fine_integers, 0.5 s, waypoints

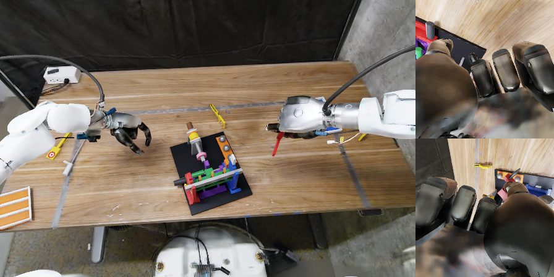R 434 -211 272, 36 -2 -93, -50 -85 -17, 10, tips -14 -156 235, -14 -173 236, 3 -143 142, 23 -147 143, 40 -148 124. L 503 200 140, -41 -26 -87, 91 -22 -36, 34, tips -45 145 232, -45 189 233, -19 151 138, 1 153 133, 18 163 120. Camera 34 36 875, 55 -5 -83, -10 -100 0
43402,-21083,27156,-28968,8326,-5470,971,-1381,-15550,23503,-1447,-17268,23612,287,-14328,14180,2290,-14681,14284,3992,-14828,12442,50326,19983,14041,-22819,-19181,7654,3439,-4464,14488,23246,-4464,18909,23258,-1936,15063,13826,117,15255,13305,1787,16349,12038

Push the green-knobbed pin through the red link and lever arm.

44174,-13120,28156,-29710,5087,-5313,0,-1398,-15515,23520,-1449,-17277,23615,281,-14338,14168,2293,-14676,14290,3992,-14829,12442,48544,17141,13041,-20339,-20779,9982,3308,-4466,14487,23247,-4466,18914,23259,-1931,15055,13838,117,15255,13305,1787,16349,12038
